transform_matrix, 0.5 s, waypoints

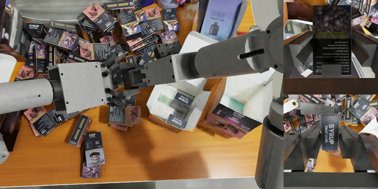R 537 -98 237, 24 39 -89, 27 -91 -33, 25. L 547 -74 199, 34 -66 -67, 93 16 33, 51. Camera 353 -82 728, 28 -3 -96, -2 -100 2
right matrix: 0.934 0.266 0.238 0.537 0.159 -0.906 0.393 -0.098 0.320 -0.329 -0.888 0.237; gripper: 0.025
left matrix: 0.112 0.933 0.342 0.547 0.733 0.155 -0.662 -0.074 -0.671 0.325 -0.667 0.199; gripper: 0.051

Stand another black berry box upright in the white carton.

right matrix: 0.934 0.267 0.239 0.537 0.158 -0.906 0.392 -0.098 0.321 -0.328 -0.888 0.237; gripper: 0.017
left matrix: 0.112 0.933 0.342 0.548 0.733 0.155 -0.662 -0.074 -0.671 0.325 -0.667 0.199; gripper: 0.068
